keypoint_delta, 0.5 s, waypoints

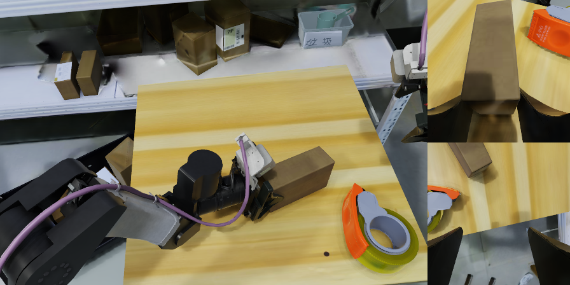R 304 485 399, -62 75 25, 8 -25 96, 86. L 83 644 352, 88 25 40, 41 -3 -91, 53. Camera 794, -5 81 59, 100 6 0

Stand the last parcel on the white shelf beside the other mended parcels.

R500500500500501496500499504 L404445623442495618454491531
